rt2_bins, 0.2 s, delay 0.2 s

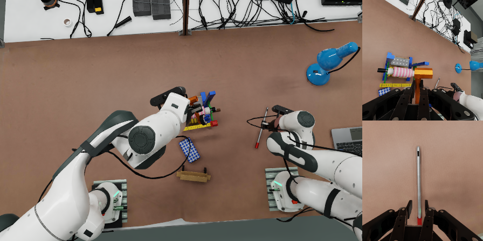R 315 -427 81, -1 0 -100, -40 -91 0, 33. L 388 17 454, 38 -41 -83, 17 -85 50, 14. Camera 237 72 1203, 14 -1 -99, -7 -100 0

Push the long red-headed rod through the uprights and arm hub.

0 128 128 111 129 129 131 161 128 128 128 128 128 128 255
